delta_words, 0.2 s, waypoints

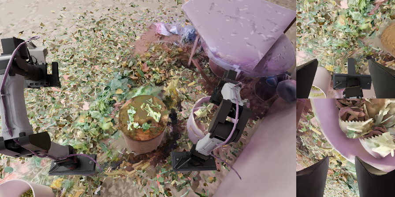R 395 848 495, 27 94 20, -46 31 -83, 43. L -422 617 422, -3 87 49, 100 1 6, 87. Camera 1218, 1 86 50, 100 -2 0

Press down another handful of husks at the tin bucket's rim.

R right 6 down 17 near 1 cw 12 tipright 1 L right 0 tipaway 0
